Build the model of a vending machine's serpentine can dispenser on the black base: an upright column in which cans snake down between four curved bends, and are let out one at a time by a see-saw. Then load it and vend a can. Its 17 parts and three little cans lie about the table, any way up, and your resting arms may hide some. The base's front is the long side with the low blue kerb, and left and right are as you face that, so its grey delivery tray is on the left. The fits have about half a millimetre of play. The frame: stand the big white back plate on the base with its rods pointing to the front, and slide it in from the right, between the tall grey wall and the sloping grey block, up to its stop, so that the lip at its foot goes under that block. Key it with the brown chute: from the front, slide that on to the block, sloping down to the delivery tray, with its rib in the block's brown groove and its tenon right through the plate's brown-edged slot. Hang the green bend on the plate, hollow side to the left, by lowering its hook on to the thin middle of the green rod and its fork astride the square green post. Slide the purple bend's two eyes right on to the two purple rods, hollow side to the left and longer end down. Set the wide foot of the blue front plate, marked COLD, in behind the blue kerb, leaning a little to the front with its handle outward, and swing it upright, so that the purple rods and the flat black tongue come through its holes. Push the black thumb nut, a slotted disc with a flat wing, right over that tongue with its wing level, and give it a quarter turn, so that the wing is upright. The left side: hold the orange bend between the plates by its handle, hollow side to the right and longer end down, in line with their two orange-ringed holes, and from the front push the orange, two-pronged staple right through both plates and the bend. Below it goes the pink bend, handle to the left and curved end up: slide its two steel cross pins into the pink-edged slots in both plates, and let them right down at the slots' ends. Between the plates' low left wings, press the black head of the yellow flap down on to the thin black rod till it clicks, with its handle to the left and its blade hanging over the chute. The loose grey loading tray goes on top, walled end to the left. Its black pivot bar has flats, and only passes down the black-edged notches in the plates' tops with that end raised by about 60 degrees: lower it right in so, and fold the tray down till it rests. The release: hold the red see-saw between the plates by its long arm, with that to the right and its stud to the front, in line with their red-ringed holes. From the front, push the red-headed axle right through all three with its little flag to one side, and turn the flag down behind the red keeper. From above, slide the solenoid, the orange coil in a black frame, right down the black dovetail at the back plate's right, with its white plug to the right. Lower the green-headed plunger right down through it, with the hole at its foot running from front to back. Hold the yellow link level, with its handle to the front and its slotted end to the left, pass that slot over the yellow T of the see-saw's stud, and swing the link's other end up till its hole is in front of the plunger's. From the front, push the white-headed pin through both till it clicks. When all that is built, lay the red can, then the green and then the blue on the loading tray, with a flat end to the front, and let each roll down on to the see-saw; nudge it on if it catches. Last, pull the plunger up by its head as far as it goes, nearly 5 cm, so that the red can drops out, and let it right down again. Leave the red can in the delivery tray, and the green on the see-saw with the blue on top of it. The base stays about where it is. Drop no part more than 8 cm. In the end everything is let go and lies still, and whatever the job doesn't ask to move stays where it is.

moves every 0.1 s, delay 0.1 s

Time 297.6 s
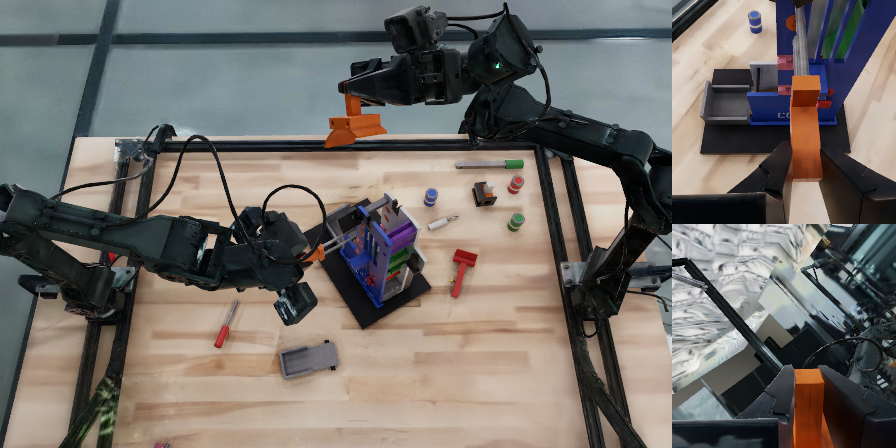C564 R498632357416466458447570548013 L487708333562571533549498413013

R492534516497499491490
R492536516497499491490
R495521510498499495490
R497522508498499495490
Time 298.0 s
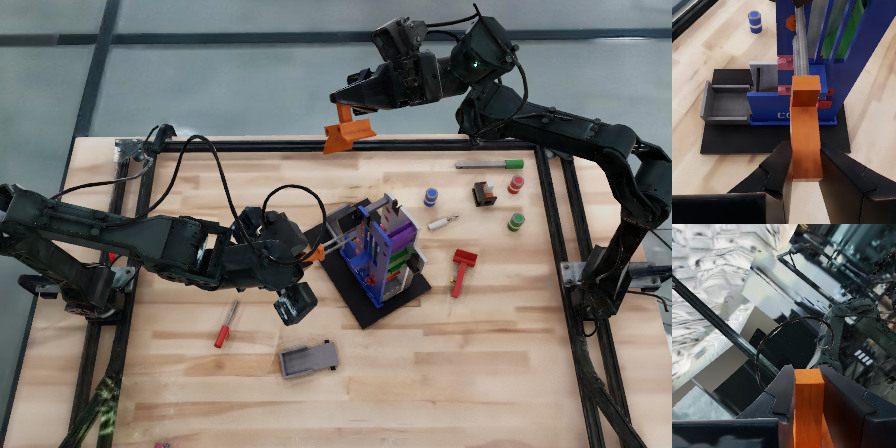C564 R496645363413474458455577545013 L487708333562571533549498413013

R496529507497498493490
R495537510497497491490
R497523506498498495490
R499523504498498495490
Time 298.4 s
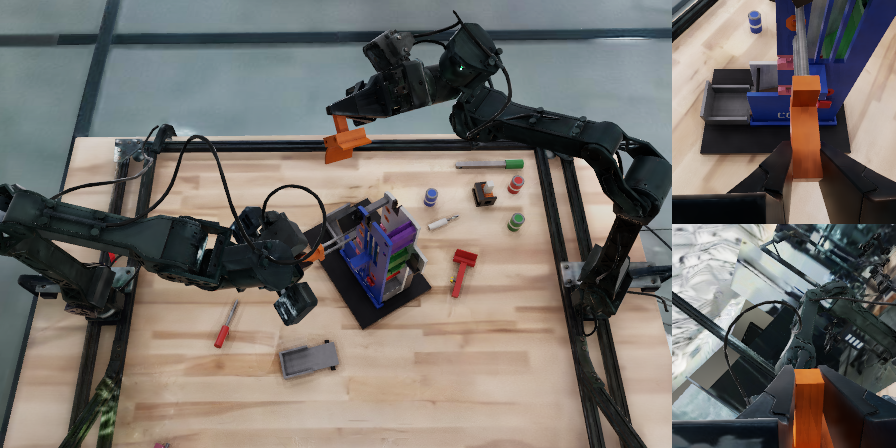C564 R495656366412480456461583541013 L487708333562571533549498413013

R499530504497497493490
R498538505496496491490
R499524503498497495490
R499524502497497495490
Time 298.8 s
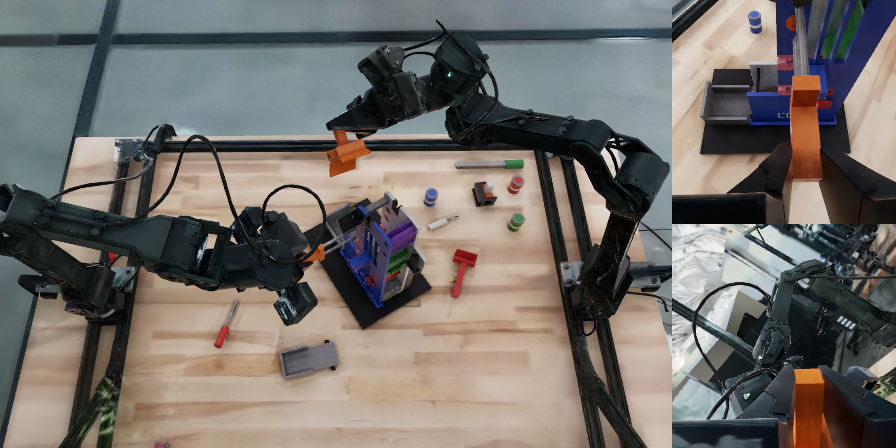C564 R495668367413486453467587536013 L487708333562571533549498413013

R500531501496496493490
R501539501495495491490
R501524501497497494490
R501524500496497494490
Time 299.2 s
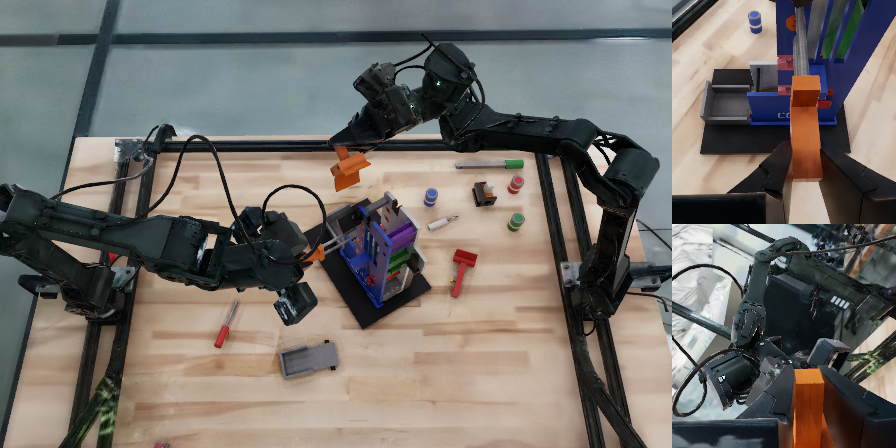C564 R495679367414491449473592530013 L487708333562571533549498413013

R502530498496495493490
R503537498494494491490
R502524499496496494490
R502519498496497495490
